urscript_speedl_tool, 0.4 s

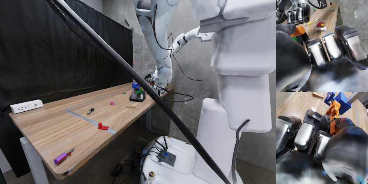R 48 154 918, -65 7 -76, -4 -100 -5, 11, tips -18 -151 240, -19 -172 241, -5 -143 145, 21 -138 143, 37 -147 131. L 120 143 804, -3 -32 95, 41 86 30, 13, tips -39 155 227, -40 180 226, -20 155 132, 0 156 130, 15 166 116. Camera 294, 0 26 97, 100 0 0

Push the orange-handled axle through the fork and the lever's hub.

speedl(in_tool([0.000, 0.000, 0.000, 0.00, 0.00, 0.00]), a=5) # right
rq_move(255) # right
set_thumb([0.000, 0.000, 0.000]) # right
set_index([0.000, 0.000, 0.000]) # right
set_middle([0.000, 0.000, 0.000]) # right
set_ring([0.000, 0.000, 0.000]) # right
set_little([0.000, 0.000, 0.000]) # right
speedl(in_tool([-0.045, -0.009, -0.021, 0.09, -0.04, 0.11]), a=5) # left
rq_move(255) # left
set_thumb([0.000, 0.000, 0.000]) # left
set_index([0.000, 0.000, 0.000]) # left
set_middle([0.000, 0.000, 0.000]) # left
set_ring([0.000, 0.000, 0.000]) # left
set_little([0.000, 0.000, 0.000]) # left
